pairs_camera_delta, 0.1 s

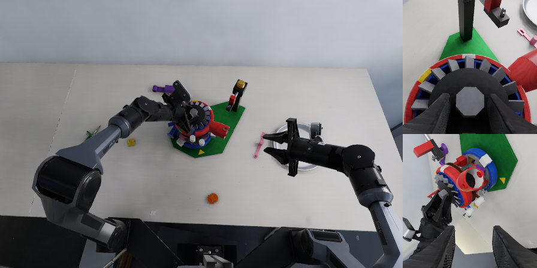R 194 27 678, -69 -16 71, 16 92 36, 35. L -33 -71 801, 60 -4 80, 53 77 -36, 35. Camera 871, 0 -42 -91

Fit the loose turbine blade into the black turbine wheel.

R: position x=+0 y=+0 z=+0 rotation rx=-0.1 ry=+0.0 rz=+0.0 grip=+1 | L: position x=-13 y=+4 z=-17 rotation rx=-0.4 ry=+0.2 rz=+0.4 grip=+1
